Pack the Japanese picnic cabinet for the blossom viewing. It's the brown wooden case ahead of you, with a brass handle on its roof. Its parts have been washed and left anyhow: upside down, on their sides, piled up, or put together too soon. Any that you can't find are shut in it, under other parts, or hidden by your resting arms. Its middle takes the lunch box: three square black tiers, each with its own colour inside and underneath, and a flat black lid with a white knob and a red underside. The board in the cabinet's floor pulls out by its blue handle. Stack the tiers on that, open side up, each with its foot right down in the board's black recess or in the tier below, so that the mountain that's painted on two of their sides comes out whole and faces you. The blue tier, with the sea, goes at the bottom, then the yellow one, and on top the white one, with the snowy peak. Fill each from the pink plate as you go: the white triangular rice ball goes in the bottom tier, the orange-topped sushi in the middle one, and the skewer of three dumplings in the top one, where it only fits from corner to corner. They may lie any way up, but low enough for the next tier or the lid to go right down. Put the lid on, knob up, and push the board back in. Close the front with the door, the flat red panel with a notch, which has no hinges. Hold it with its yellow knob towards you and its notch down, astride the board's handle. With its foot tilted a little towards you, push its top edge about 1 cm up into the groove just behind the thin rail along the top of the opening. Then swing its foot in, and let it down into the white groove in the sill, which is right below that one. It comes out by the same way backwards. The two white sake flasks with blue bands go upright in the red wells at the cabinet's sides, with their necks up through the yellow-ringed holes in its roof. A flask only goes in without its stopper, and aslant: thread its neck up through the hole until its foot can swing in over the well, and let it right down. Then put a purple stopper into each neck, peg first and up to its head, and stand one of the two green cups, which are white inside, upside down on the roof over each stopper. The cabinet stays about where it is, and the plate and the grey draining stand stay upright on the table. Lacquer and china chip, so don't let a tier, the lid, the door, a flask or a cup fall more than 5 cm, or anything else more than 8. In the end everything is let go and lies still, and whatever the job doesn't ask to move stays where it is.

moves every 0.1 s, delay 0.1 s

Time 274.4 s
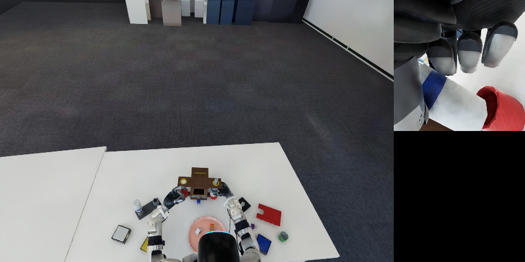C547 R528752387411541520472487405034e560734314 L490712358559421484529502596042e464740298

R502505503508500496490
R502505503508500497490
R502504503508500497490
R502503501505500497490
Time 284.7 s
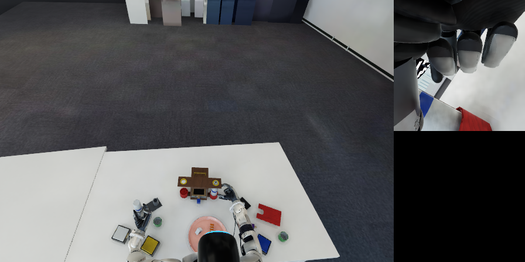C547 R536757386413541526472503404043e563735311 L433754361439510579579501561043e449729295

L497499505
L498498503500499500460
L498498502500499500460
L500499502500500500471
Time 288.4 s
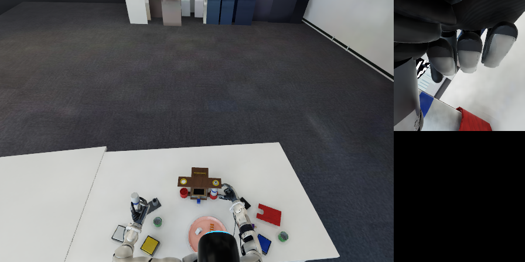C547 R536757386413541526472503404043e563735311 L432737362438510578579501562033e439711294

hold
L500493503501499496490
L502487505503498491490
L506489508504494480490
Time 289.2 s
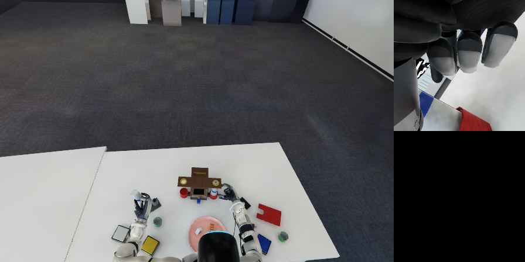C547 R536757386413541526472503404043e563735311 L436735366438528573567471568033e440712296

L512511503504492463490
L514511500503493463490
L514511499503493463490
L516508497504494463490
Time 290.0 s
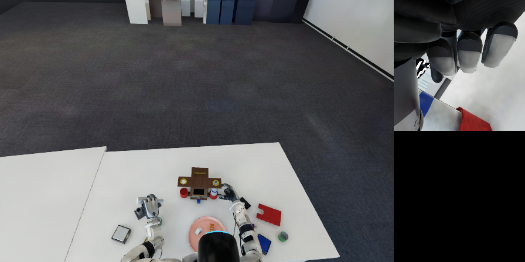C547 R536757386413541526472503404043e563735311 L445744365469569566504432573033e444723295

L517503496502496463490
L517504500501497463490
L519509501499498463490
L520513504498499463490
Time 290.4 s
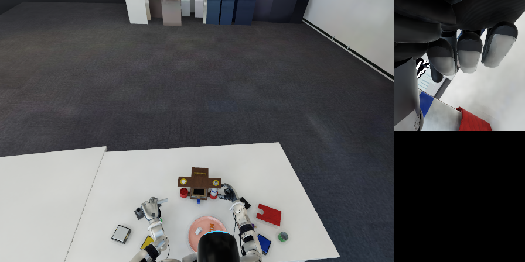C547 R536757386413541526472503404043e563735311 L450748363498576565468438572033e447729291

L521515506497500464490
L521513508498501467490
L520512508498501469490
L520510509499501471490
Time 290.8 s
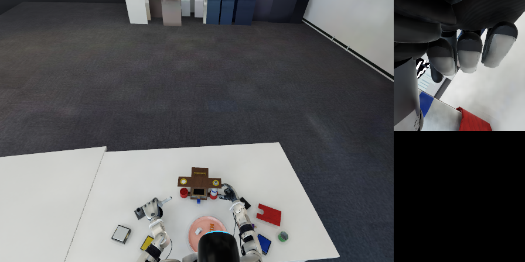C547 R536757386413541526472503404043e563735311 L456755365529573562444460573033e452734290

L520508510500501472490
L520504511502501472490
L521501513504501472490
L521499514505500473490
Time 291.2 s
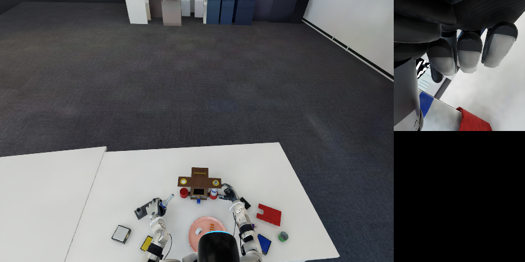C547 R536757386413541526472503404043e563735311 L462759368552560561434483573033e456738290

L521498515505500474490
L518496514505500478490
L517496513505500482490
L516497511504500488490
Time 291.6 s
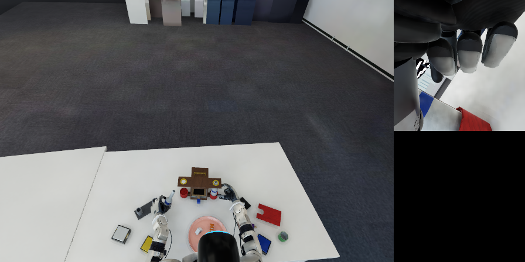C547 R536757386413541526472503404043e563735311 L468761373565540565430500571033e461740293

L516498510504501492490
L511497506503501496490
L509496504503501497490
L507494502503501498490
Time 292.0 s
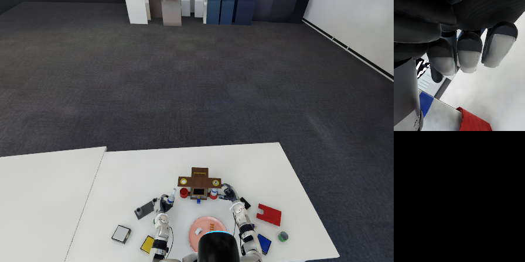C547 R536757386413541526472503404043e563735311 L470762375567534566429505570033e464741295

L507494502503502499490
L507493502503502499490
L507494502503502499490
L506495501
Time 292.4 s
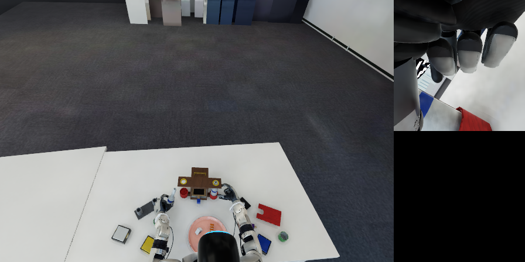C547 R536757386413541526472503404043e563735311 L471761375568533566429505570033e464741295

L505496501
L503498501
hold
hold
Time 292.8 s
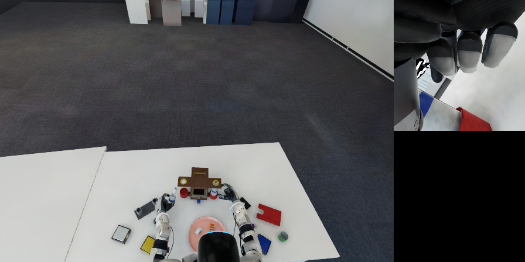C547 R536757386413541526472503404043e563735311 L472760376569531566430504571033e464741295

hold
hold
L506501505
L512501510500501501490
L515502513
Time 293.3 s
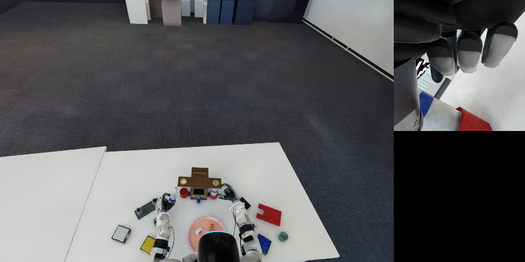C547 R536757386413541526472503404043e563735311 L474760377569530566430504572033e465741296

L513504513
L512504511
L510504509
L507503506
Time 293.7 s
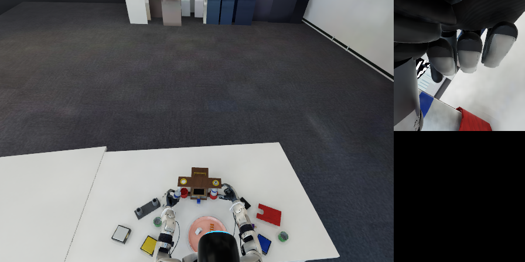C547 R536757386413541526472503404043e563735311 L479760382570531565431503572033e468741301

L505502505
L502501503
hold
hold
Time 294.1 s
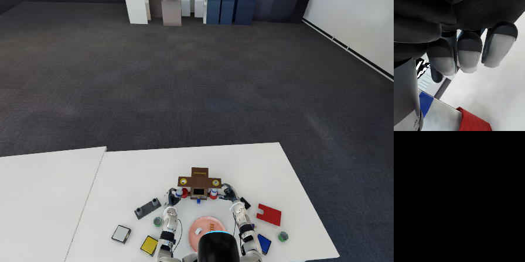C547 R536757386413541526472503404043e563735311 L480760384569531565431504572033e470740303

hold
hold
L501498501500499500490
L502495502500499498490
L503493503501499498490
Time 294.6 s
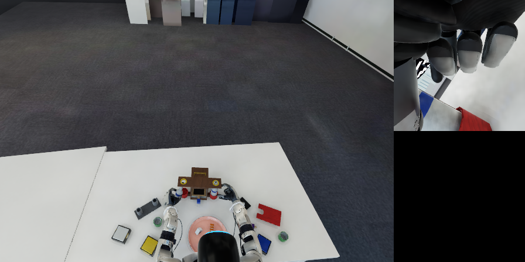C547 R536757386413541526472503404043e563735311 L481760384569532565430504572033e470740303

L502494502
L503494502
L502492502
L502493502
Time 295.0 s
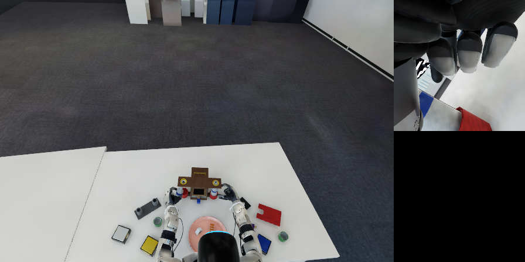C547 R536757386413541526472503404043e563735311 L481759385569531566430504571033e470740304

L502493501
L503493501
L503493501
L503493502
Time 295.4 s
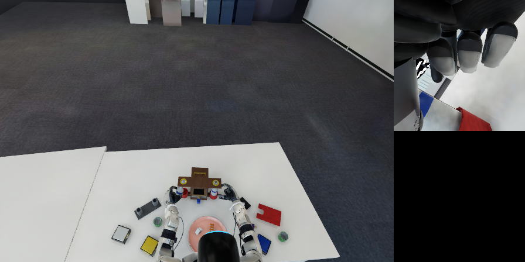C547 R536757386413541526472503404043e563735311 L482757385568531566429504571033e471740305

L504491503
L504490503
L505488503
L504491502
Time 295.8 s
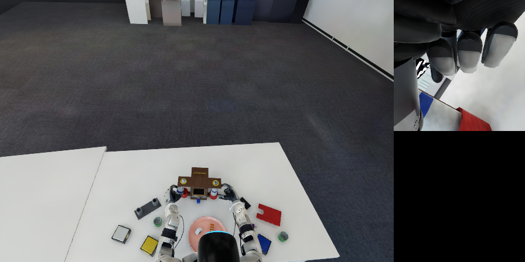C547 R536757386413541526472503404043e563735311 L482754386569530566430504571033e471739306

L503494501
L503494502501501498490
L504493503503501496490
L504494502503501497490
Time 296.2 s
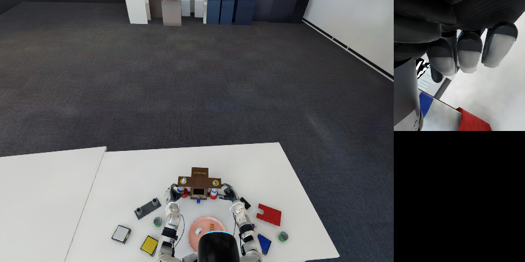C547 R536757386413541526472503404043e563735311 L483752386569530566430504571033e471739307

L504497502504500495490
L503499503506500493490
L503501503507500492490
L503502503507500492490
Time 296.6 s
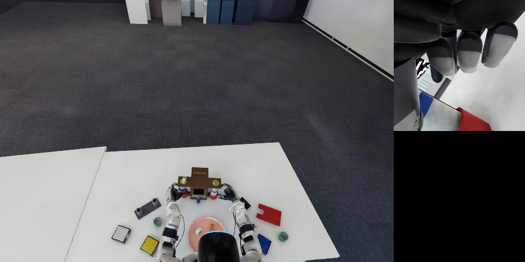C547 R536757386413541526472503404043e563735311 L485751387571522567430504572033e472740306

L503502502507500491490
L503502502507501491490
L503501502507501492490
L503501502507500492490
